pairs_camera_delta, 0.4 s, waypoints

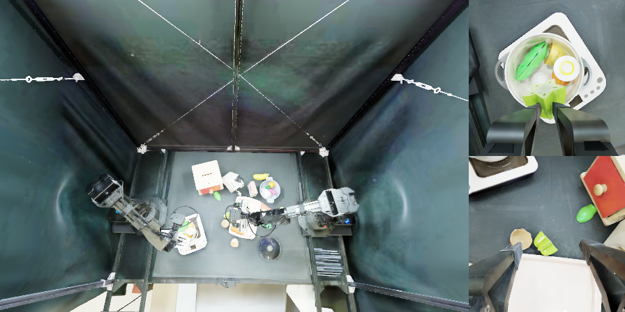R -12 298 1096, -69 11 71, 11 -96 26, 62. L -266 395 1040, 6 22 97, 97 23 -11, 12. Camera 1261, 2 -43 -90

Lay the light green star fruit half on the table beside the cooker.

R: position x=+0 y=+0 z=+0 rotation rx=-0.1 ry=-0.1 rz=+0.0 | L: position x=-79 y=+14 z=+2 rotation rx=+0.0 ry=+2.9 rz=+7.7 grip=-5
